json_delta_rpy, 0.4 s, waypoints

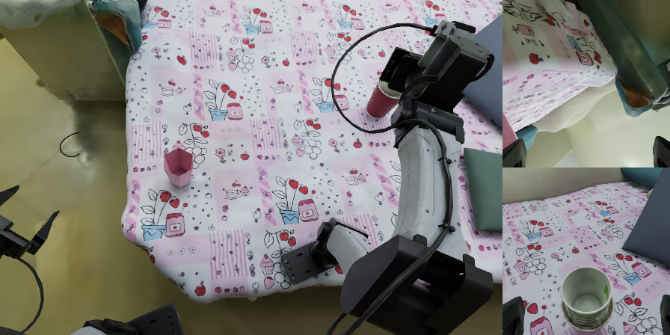R 253 -505 747, 62 -72 -33, -74 -67 7, 90. L 314 312 569, 70 -56 -45, 71 52 47, 83. Camera 5 19 1161, 35 -23 -91, -39 -92 8

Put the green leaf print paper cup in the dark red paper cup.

{"right": {"position": {"x": -8.0, "y": 11.2, "z": -8.8}, "rotation": {"roll": 1.4, "pitch": 1.1, "yaw": -0.5}}, "left": {"rotation": {"roll": -0.1, "pitch": 0.1, "yaw": 0.1}, "grip": 0.86}}
